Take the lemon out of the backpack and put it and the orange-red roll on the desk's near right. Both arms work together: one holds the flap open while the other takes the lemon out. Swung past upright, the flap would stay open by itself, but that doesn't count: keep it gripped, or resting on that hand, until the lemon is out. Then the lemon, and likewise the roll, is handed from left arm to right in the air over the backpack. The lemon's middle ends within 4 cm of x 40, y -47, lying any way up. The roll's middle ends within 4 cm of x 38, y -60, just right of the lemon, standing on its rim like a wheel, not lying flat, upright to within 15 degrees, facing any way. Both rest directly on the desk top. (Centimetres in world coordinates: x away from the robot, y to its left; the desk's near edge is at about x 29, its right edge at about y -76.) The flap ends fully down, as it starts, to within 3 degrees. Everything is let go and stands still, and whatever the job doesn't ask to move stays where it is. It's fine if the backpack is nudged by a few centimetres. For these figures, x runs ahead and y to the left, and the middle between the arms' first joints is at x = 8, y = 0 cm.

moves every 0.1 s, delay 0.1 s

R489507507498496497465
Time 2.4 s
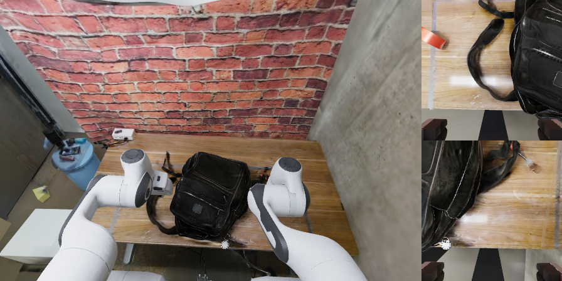C550 R566711339503600499600497498079e561625225 L440708345498600501600502497079e437625229

R478514514497491494467
R471520520495488492484
R466525525494487490506
R465527528493487489500
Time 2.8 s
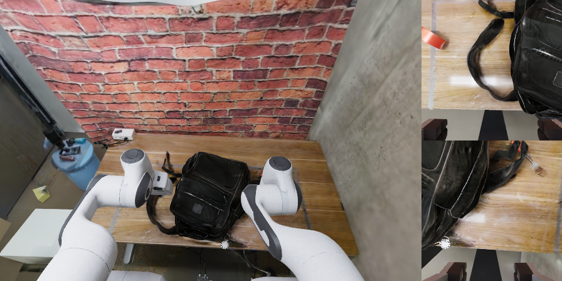C550 R561714341507600497600493506042e561623229 L440708345498600501600502497078e437625229

R467526529494487489500
R464524530495488489500
R462522530497488489500
R462519529498489490500
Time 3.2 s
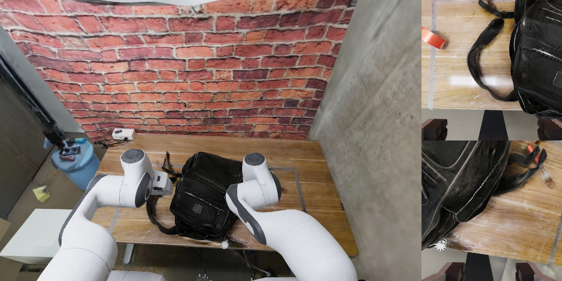C550 R551720348518598494596483520043e559619243 L440708345498600501600502497078e437625229

R460517527500488490500
R458516525502488489500
R460514522503489490500
R457512514506488489500
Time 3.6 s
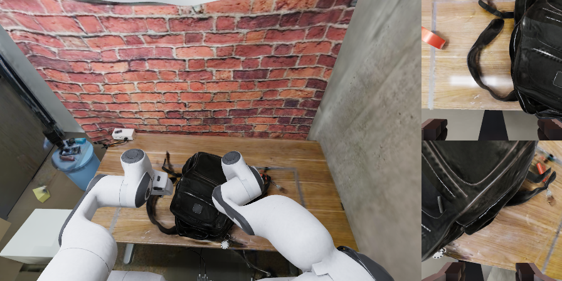C550 R539723354529596498591473532043e557618254 L440708345498600501600502497078e437625229

R455511508510486488500
R455508499513485488500
R455506492515484488500
R458505487516484489500
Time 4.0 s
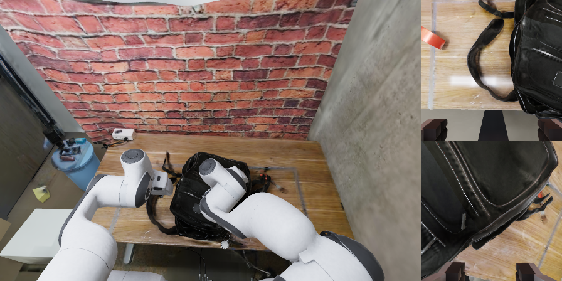C550 R526725356540591512581459542043e554618259 L440708345498600501600502497078e437625229

R462506484517483490500
R467510481517483492500
R471512479517482494500
R475515476517482496500
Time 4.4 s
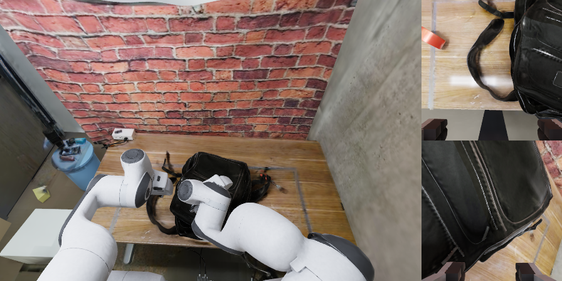C550 R512726353545583534568444548043e552618257 L440708345498600501600502497078e437625229

R478516475518481497500
R480516473518480498500
R480517472517480499500
R479518472516479500500
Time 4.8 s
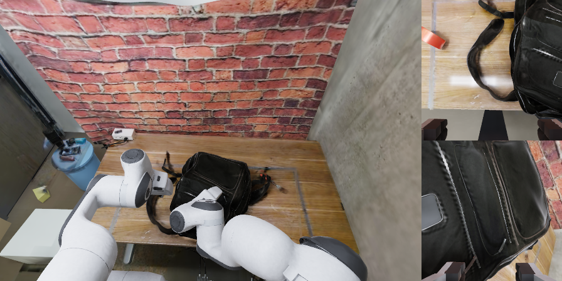C550 R503731346538574556555433550043e550619255 L440708345498600501600502497078e437625229

R478519472515478501500
R478522473513478502500
R477525473511478503500
R479529474509479503500
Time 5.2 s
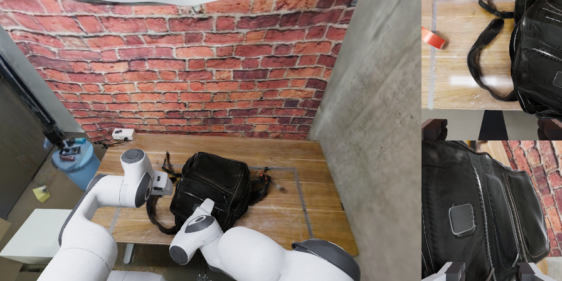C550 R495736338523563574543425550043e548619254 L440708345498600501600502497078e437625229

R481531477507481504500
R485529481505485503500
R489526486505489503500
R492522490504491502500
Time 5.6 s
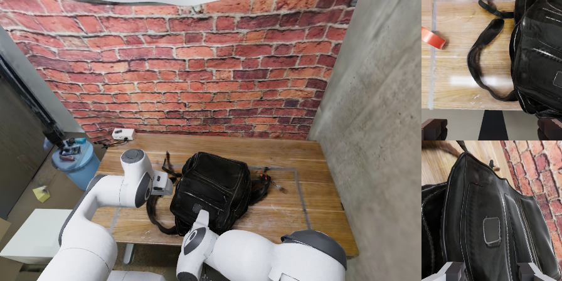C550 R489743331505557582534422552043e547619258 L440708345498600501600502497078e437625229

R493519492503493502500
R495516493503494502500
R496514493503495502500
R496513493503495502500
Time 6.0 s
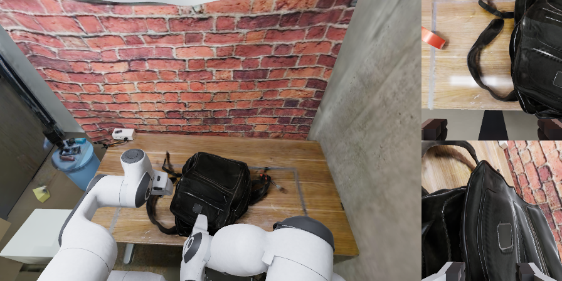C550 R487747329498554584531421552043e545620265 L440708345498600501600502497078e437625229

R496512493503495502500
R496512492503495502500
R497510493503496501500
R499508495502497501500
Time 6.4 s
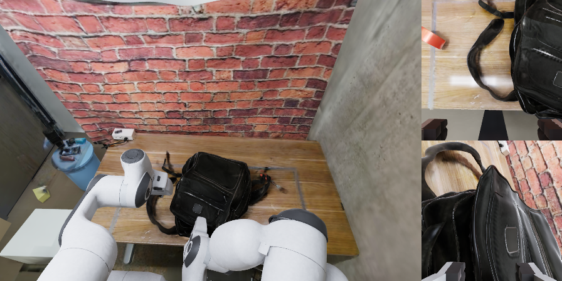C550 R486750327494553585530420552043e544620269 L440708345498600501600502497078e437625229

R499506496
R500504498
R500503498
R501503498
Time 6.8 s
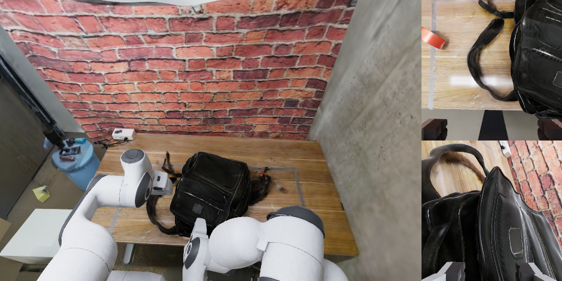C550 R485751327493552585529420552043e544621271 L440708345499600501600502497078e437625229

R501503498
R501503498
hold
hold
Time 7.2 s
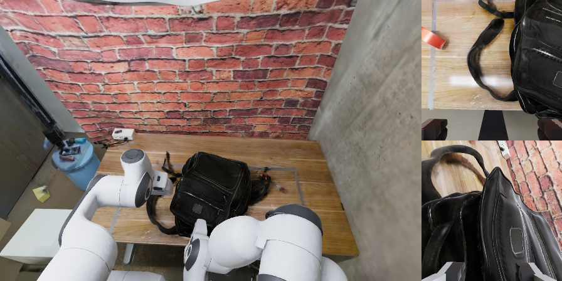C550 R485751326492551585529419551043e544621273 L440708345499600501600502497078e437625229

hold
hold
hold
R499505508500501500500
R498511516
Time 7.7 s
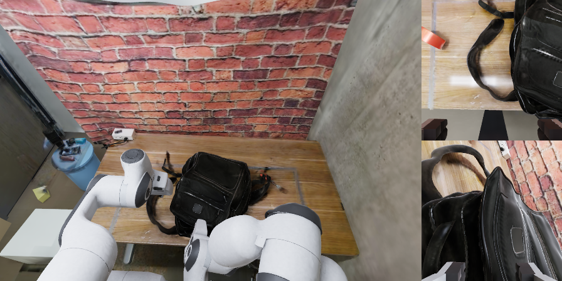C550 R485752326491551586529419551043e543621274 L440708345499600501600502497078e437625229

R498514522499502500500
R498516526498503500500
R499513527497503500500
R500510526497503500500
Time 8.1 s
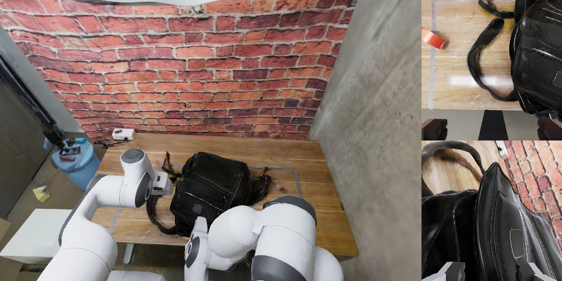C550 R485754331491549587530418549043e543623280 L440708345499600501600502497078e437625229

R502506525498502500500
R503503525
R503502519
R502502514
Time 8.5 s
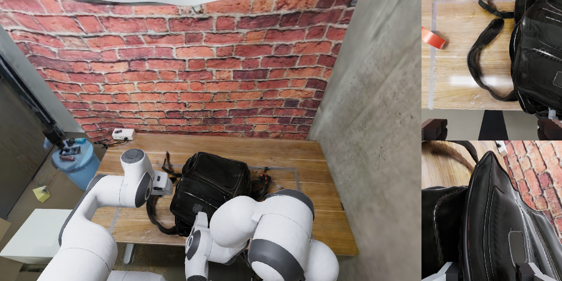C550 R486755337492549587531419549043e543625285 L440708345499600501600502497078e437625229

R500494508497502498500
R499486505497503497500
R500478504496504496500
R500469503496505496500
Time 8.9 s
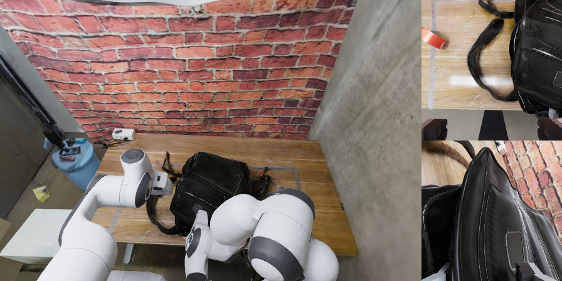C550 R486755338493550586531419550043e544624285 L440708345499600501600502497078e437625229

R501456504496506496500
R501447505497506495500
R504440509494508496500
R506437512491510496500
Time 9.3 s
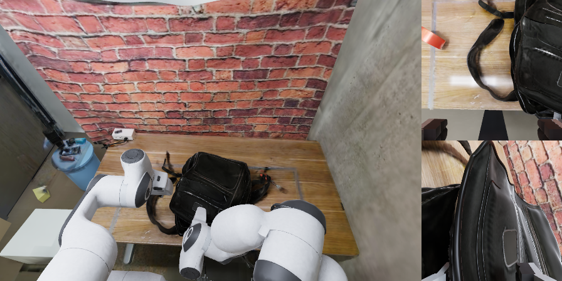C550 R486747338501555583531421552043e545621274 L440708345499600501600502497078e437625229

R506449511493507498500
R508451515492506500500
R510454516489506501500
R513456519485506502500
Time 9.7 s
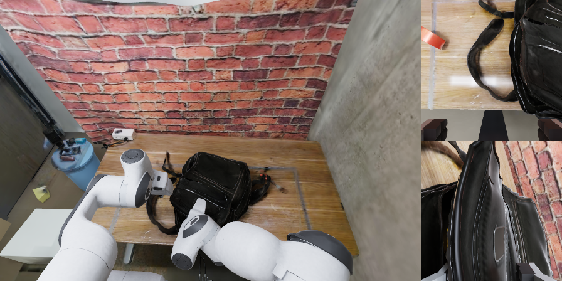C550 R488735340511562577533424556043e548619257 L440708345499600501600502497078e437625229

R512455520484505503500
R511457521483502505500
R510459521483500507500
R510462524482499508500
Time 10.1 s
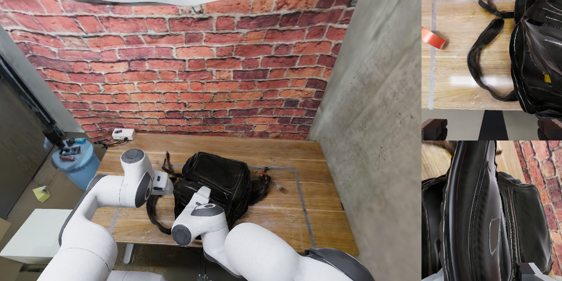C550 R493726345516575564539436566043e552619250 L440708345499600501600502497078e437625229

R510464526481498508500
R511465530480497509500
R512465533479497509500
R513468536479496512500
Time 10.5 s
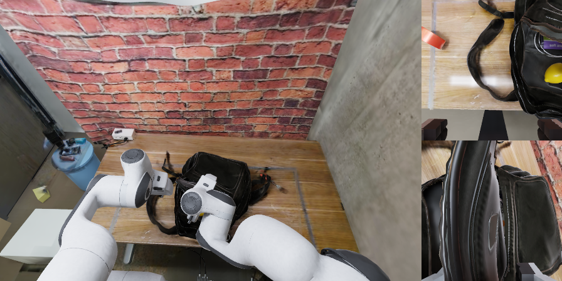C550 R498719352512588546543454578043e558618251 L440708345499600501600502497078e437625229

R512472538480494516500
R511476541481494519500
R511479543481493520500
R509483542484494519500 L512509501
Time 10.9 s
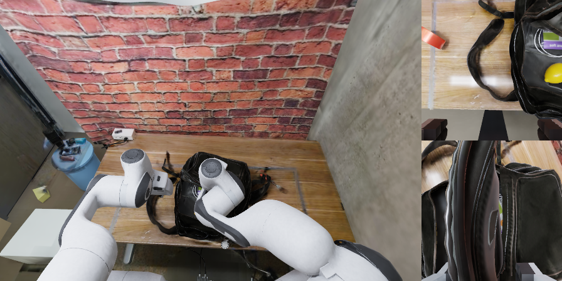C550 R504714360499597524545479587043e562618256 L440708345499600501600502497078e437625229

R507485541486495518500 L524518503
R505486538489496516500 L533524504
R504488537490496516500 L540531504
R505488538490497516500 L542534504499499498500
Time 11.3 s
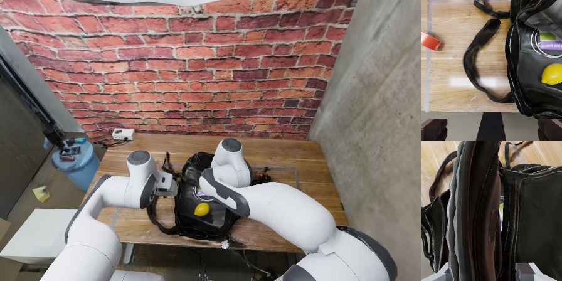C550 R509713368484598507544501590043e562618263 L445711346498600502600502496078e438624231

R505488538491497516500 L541533504
R507489540491498516500 L540533505498498498500
R507491541491499517500 L541533505
R508491541492500516500 L539532505
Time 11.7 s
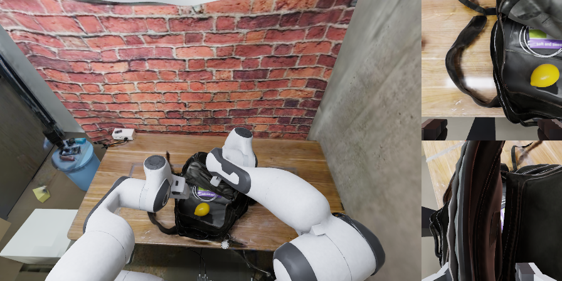C550 R512713374471595492541520589043e560619272 L457719347499600502600501496078e438621238

R506490535496500513500 L541533505
R503489528500500509500 L541533506
R499487521503500507500 L540532506
R497485517504500506500 L541532507
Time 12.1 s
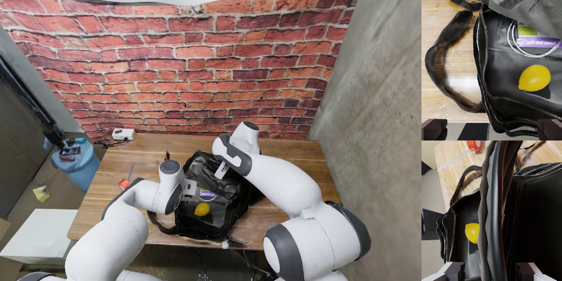C550 R514715380464592484539530587043e558620279 L468728348499600502600501496078e440619247

R498484515504500506500 L542531508498498498500
R498484514504500506500 L541530509498498498500
R500487512504500505500 L532523508498498498500
R502492508503500503495 L527521507498498498500
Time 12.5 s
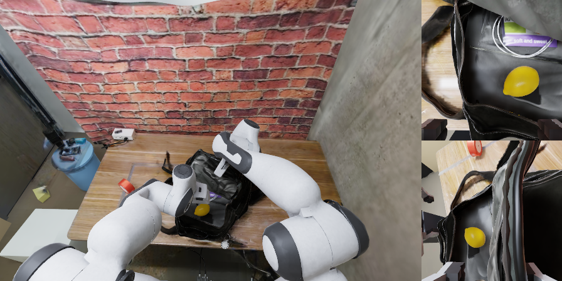C550 R513712382461591486538530587043e557620280 L478735349499600501600501496078e443618257

R502497504501500501495 L524518507
R502500501500500500495 L522516506
R500501500500500500495 L521515505
R500501499500500500495 L518513504
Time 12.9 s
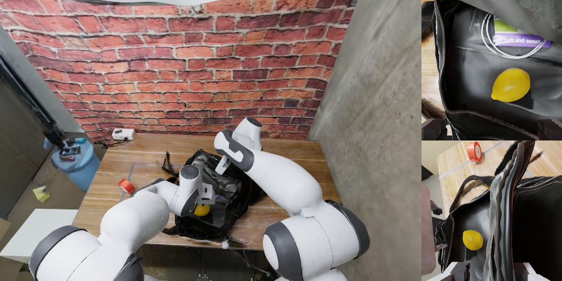C550 R514711384459591487538529588035e558620280 L484740350500600501600500496078e445618264

R500501499500500500495 L516512504
R500501499500500500495 L514511504
R500501499500500500495 L513510504
R500501499500500500495 L512510504
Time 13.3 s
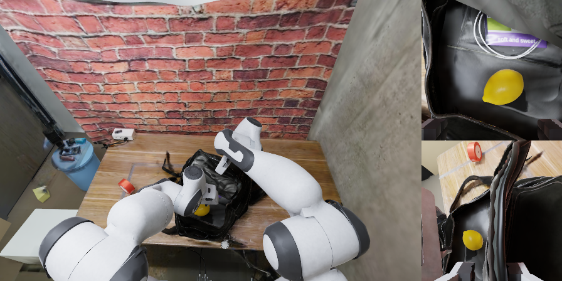C550 R514711384459590487537529588022e558620280 L487742350501600500600499497078e446618268

R500501499500500500495 L511509503
R500501499500500500495 L509508503
R500501499500500500495 L507506502
R500501499500500500495 L505505502
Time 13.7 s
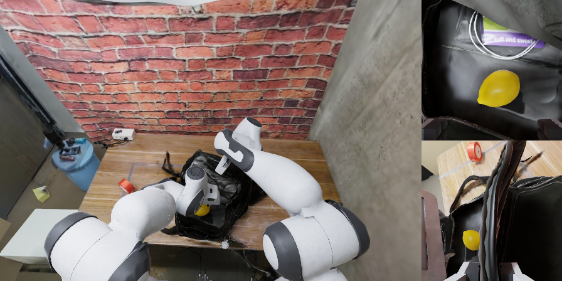C550 R514711384459590487537529588016e558620280 L489743351501600500600499497078e447618271

R500501499500500500495 L504504502
R500501499500500500495 L504504502
R500501499500500500509 L504504502
L504504501
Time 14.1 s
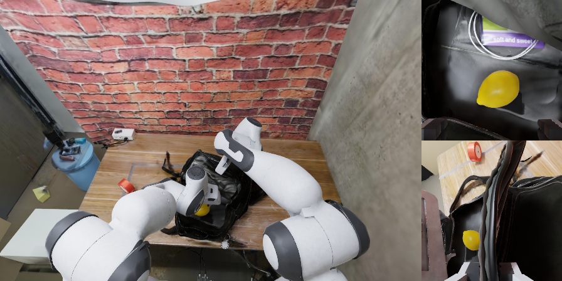C550 R514711384459590487537529588015e558620280 L490744351501600500600499497078e447618271

L503503501
L502502501
hold
hold
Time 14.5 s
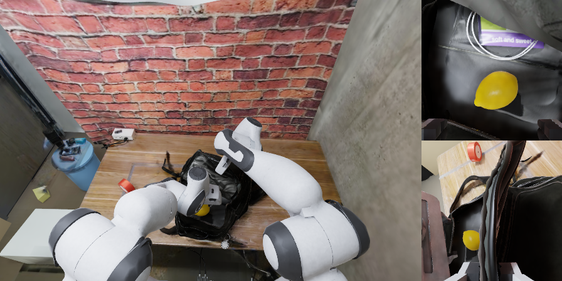C550 R514711384459590487537529588015e558620280 L491745351501600500600499498078e447619273

hold
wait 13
L501505502503507500500
L503511505505513500500
L505517506507519499500
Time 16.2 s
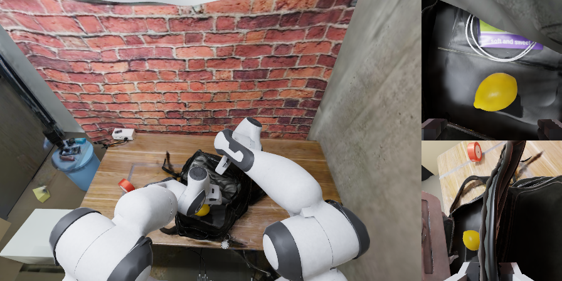C550 R514711384459590487538529588015e558620280 L491745352500600502600500495078e447619274

L506524506507522499500
L506534506506520498500
L505542506505518498500
L502547505502513499500
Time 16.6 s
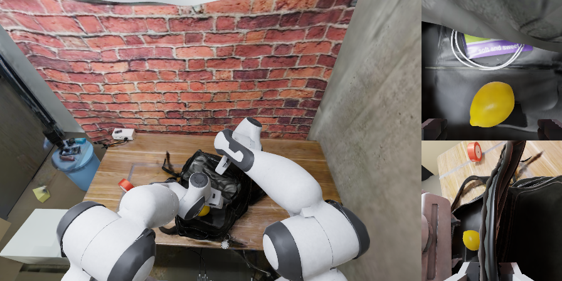C550 R514711384459590487538529588015e558620280 L493750354502599511597500476078e448620279

L499550505500507499500
L498547504
L500542504
L503534504
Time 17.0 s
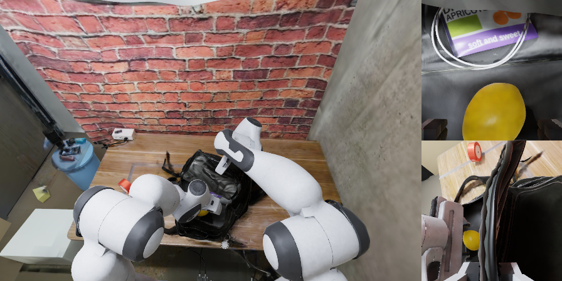C550 R514711384459590487538529588015e558620280 L492762354504599512595501468078e450624291

L504527504
L504520505
L503514505
L502510505
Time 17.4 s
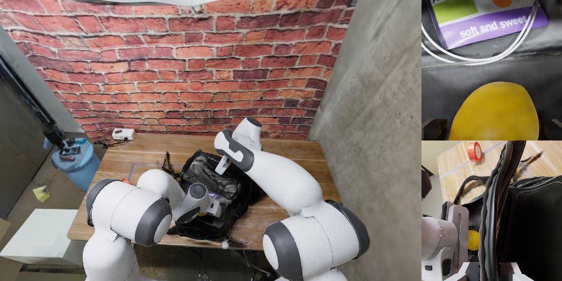C550 R514711384459590487538529588015e558620280 L493769354504599511595500468078e453627298

L501507504
L500506504500499500495
L500506504500499500495
L500506504500500500493
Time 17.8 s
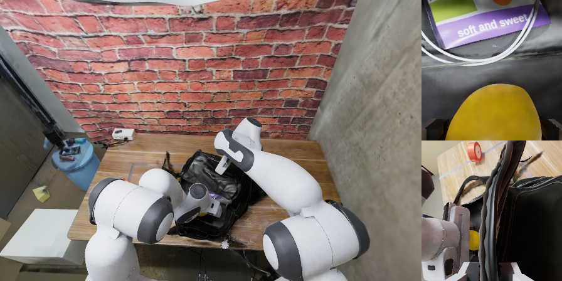C550 R514711384459590487538529588015e558620280 L493770355504599512595500468072e453628300

L501505503500500500493
L501504502500500500495
L500503501499500500493
L497488498499500500495
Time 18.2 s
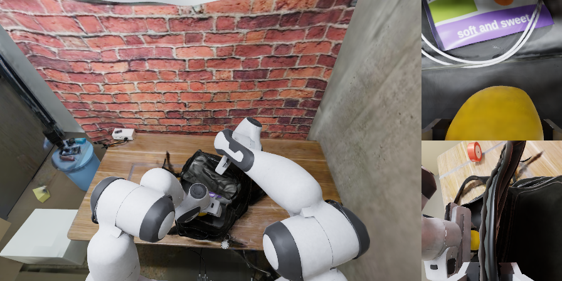C550 R514711384459590487538529588015e558620280 L493771355504599512595500468066e454629300

L493474494499500500495
L491459494499500501506
L486446494498501502500
L481432493498501503500
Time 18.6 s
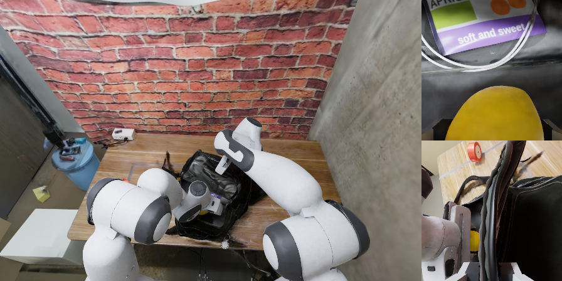C550 R514711384459590487538529588015e558620280 L494766356506599510595498470065e452627297

L478423492497502504500
L467422492497503504500
L457424493496503504500
L451439495497502503500
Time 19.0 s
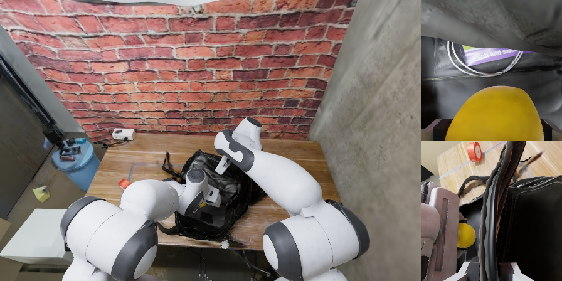C550 R514711384459590487538529588015e558620280 L490747358504600507595499470065e448620280

L448454497497502502500
L451468498497502501500
L452478497496502500500
L453483498496502499500
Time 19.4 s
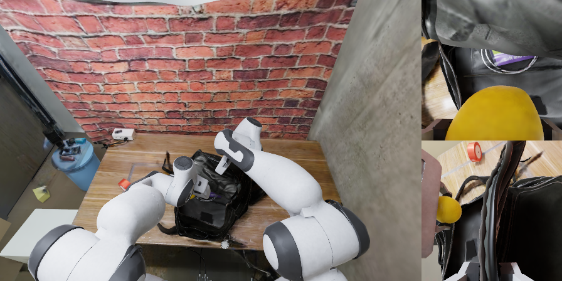C550 R514711384459590487538529588015e558620280 L476734361501600507595501470065e444618266

L455484498496502499500
L455483499496502499500
L455482500497502499500
L457481501497503500500
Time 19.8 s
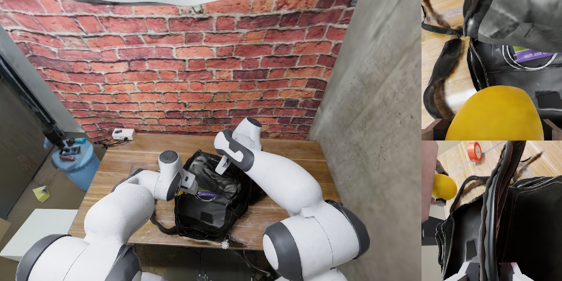C550 R514711384459590487538529588015e558620280 L462730364501600504595501470065e442618263

L456481501497503500500
L456481501497503500500
L458482501497503500500
L469486498497503501500
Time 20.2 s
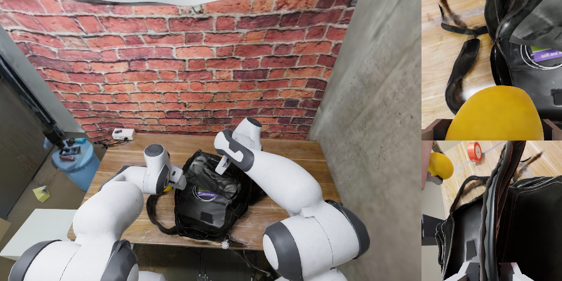C550 R514711384459590487538529588015e558620280 L449727368501600503596500471065e441617263

L474487497497503501500
L479489496497504500500
L481489496497504500500
L482490496498504500500
